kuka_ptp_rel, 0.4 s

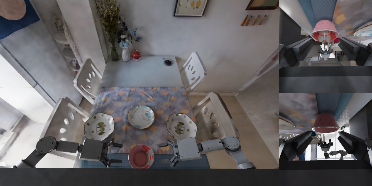R joints 80 -93 -78 -93 70 82 84, 286 -107 124, -1 87 -48, -100 -1 0, 68. L joints 102 97 -78 -106 -55 66 -106, 285 109 125, 1 -87 -48, 100 1 0, 66. Torso joints 31. Base. Camera 106 -3 851, 65 1 -76, 1 -100 -1

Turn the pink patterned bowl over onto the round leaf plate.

R: PTP_REL {A1 0.02, A2 0.00, A3 0.00, A4 0.04, A5 0.00, A6 -0.11, A7 0.03}
R: GRIP(68.1)
L: PTP_REL {A1 0.01, A2 0.00, A3 -0.01, A4 -0.04, A5 0.01, A6 0.00, A7 -0.09}
L: GRIP(68.3)
SET_torso({t1 -4.3})
